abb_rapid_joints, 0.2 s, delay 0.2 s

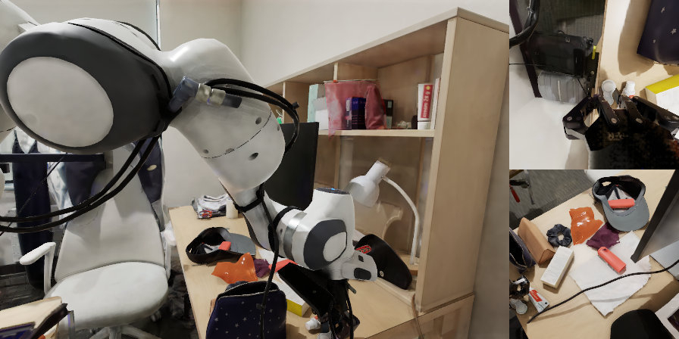R joints -42 52 31 -98 -39 143 15, 654 -165 14, 7 -1 -100, 10 99 0, 31. Camera 226 -487 469, 55 83 -14, 84 -55 2
MoveAbsJ [-42.5,51.9,30.8,-97.6,-38.6,143.0,15.5], vmax, fine, tool0;
g_MoveTo 30.8;

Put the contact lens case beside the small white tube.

MoveAbsJ [-42.0,53.3,30.9,-94.9,-38.3,142.4,13.3], vmax, fine, tool0;
g_MoveTo 0.0;
